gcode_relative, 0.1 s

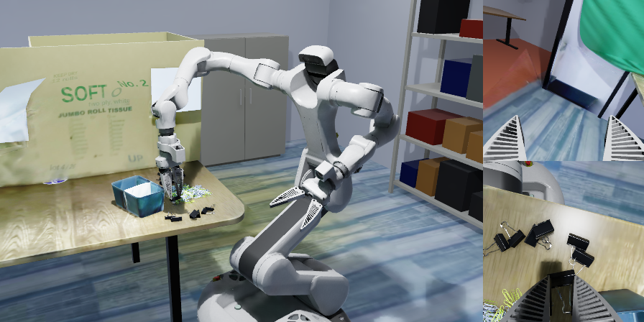R 334 -249 81, -1 11 -99, 100 0 -1, 29. L 212 266 156, 93 2 -38, 14 -94 30, 119. Base. Camera 1108 1216 816, -56 -75 -34, -80 60 0

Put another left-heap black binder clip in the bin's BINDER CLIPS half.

T1 G91 G1 X0.7 Y-0.1 Z3.8 A0.0 B-0.2 C0.0 S13.2
